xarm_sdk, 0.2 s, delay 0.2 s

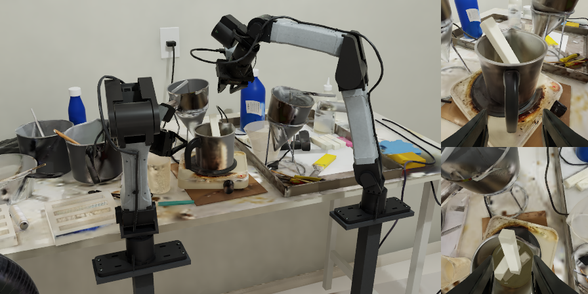R 358 -29 273, 62 11 -77, -4 -98 -17, 34. L 280 142 164, 38 -88 -29, -91 -41 3, 48. Camera -953 469 675, 87 -32 -38, -35 -94 0
right.set_servo_cartesian([358.4, -28.6, 273.4, -167.5, -37.6, -9.9])
right.set_gripper_position(296)
left.set_servo_cartesian([280.3, 142.1, 164.1, 173.5, -72.9, -59.5])
left.set_gripper_position(415)

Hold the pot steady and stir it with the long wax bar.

right.set_servo_cartesian([360.5, -29.5, 272.5, -168.1, -38.0, -9.6])
left.set_servo_cartesian([281.2, 141.7, 167.0, 175.2, -73.2, -61.1])
left.set_gripper_position(425)
